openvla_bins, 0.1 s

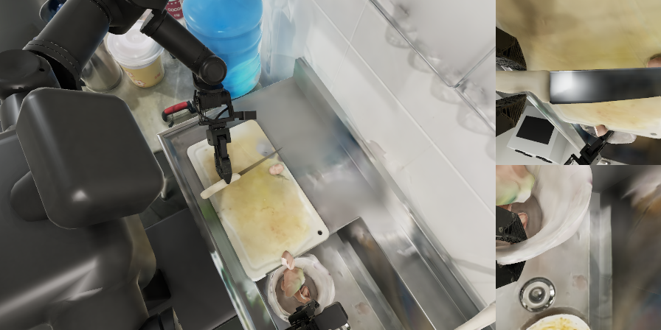R 215 440 921, 44 12 89, 46 82 -34, 9. L -70 49 941, 14 97 20, 34 14 -93, 32. Camera 1080, 0 -38 -93

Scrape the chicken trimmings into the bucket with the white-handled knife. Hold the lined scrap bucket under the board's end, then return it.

128 128 128 128 128 128 0 127 127 130 128 128 128 0
